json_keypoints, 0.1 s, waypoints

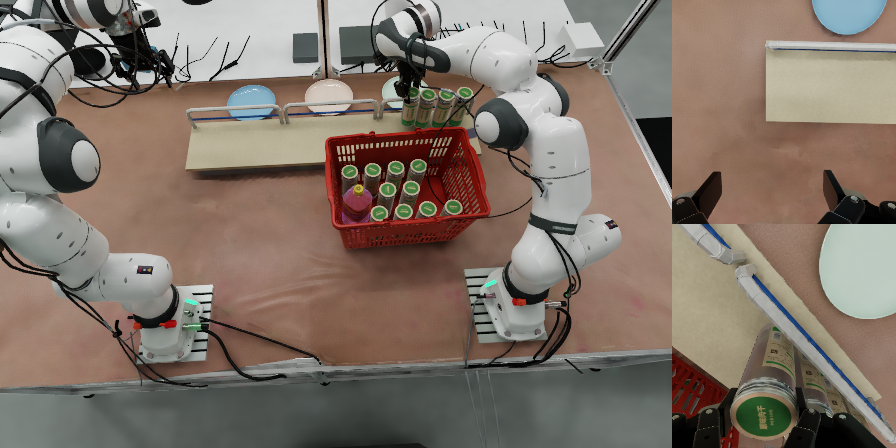R 639 -286 211, -19 -23 -95, 73 -68 2, 54. L 549 496 398, -9 0 -100, 1 -100 0, 89. Camera -293 11 1165, 44 -1 -90, -6 -100 -2
{"right": {"points": [661.9, -258.4, 325.4, 611.6, -260.8, 210.3, 666.1, -311.1, 211.4]}, "left": {"points": [560.4, 495.8, 517.4, 550.0, 441.5, 397.8, 548.4, 550.3, 398.0]}}

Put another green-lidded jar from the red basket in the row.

{"right": {"points": [663.0, -251.0, 326.4, 625.9, -261.9, 211.6, 649.7, -285.3, 211.0]}, "left": {"points": [560.4, 495.8, 517.4, 550.0, 441.5, 397.8, 548.4, 550.3, 398.1]}}
